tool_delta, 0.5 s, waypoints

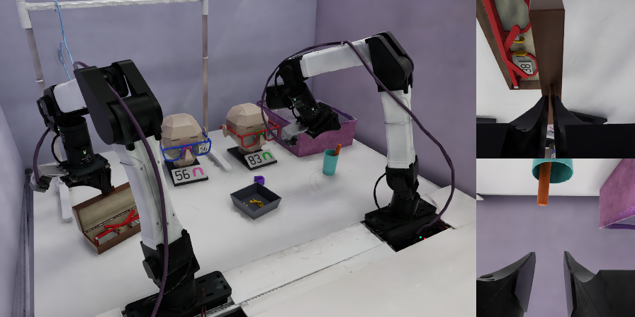R 289 437 981, 52 81 25, -45 1 89, 28. L -336 497 729, 0 100 1, -73 -1 68, 5. Camera 610, 0 49 87, 100 -1 0

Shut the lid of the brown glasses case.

R500499500500500499501 L499479502477500500496
